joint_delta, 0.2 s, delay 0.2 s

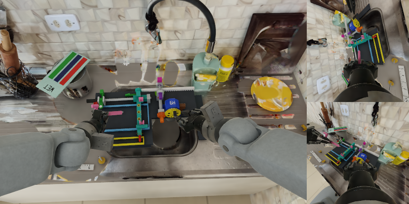R joints -90 -53 38 123 124 -4 0, 496 -168 176, 58 39 -72, 56 -83 1, 30. L joints -83 -71 125 -126 -78 26 -7, 507 90 174, 66 -16 -73, -71 17 -68, 14. Camera 126 -62 952, 48 -2 -88, -4 -100 0

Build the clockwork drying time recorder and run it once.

R500500500500500500500501 L469382531512741432592486
